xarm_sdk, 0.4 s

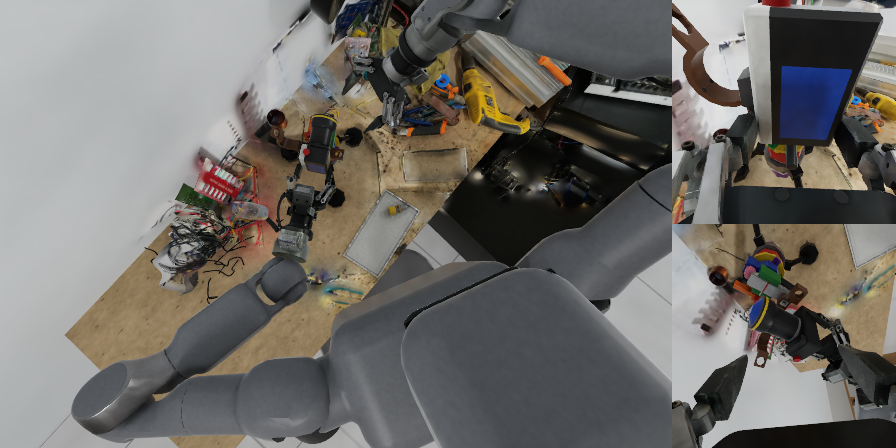R 437 -58 427, 0 54 -84, -99 -10 -7, 88. L 415 39 286, 79 -56 -24, -58 -82 1, 62. Camera 172 95 1094, 11 -5 -99, -39 -92 0
right.set_servo_cartesian([436.7, -58.2, 427.0, -175.4, 32.6, -81.6])
right.set_gripper_position(847)
left.set_servo_cartesian([415.0, 39.4, 285.7, 176.4, -76.2, -31.7])
left.set_gripper_position(598)

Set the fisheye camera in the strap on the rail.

right.set_servo_cartesian([436.7, -58.2, 427.1, -175.3, 32.6, -81.5])
right.set_gripper_position(850)
left.set_servo_cartesian([412.3, 44.4, 279.4, 177.1, -76.4, -31.6])
left.set_gripper_position(209)
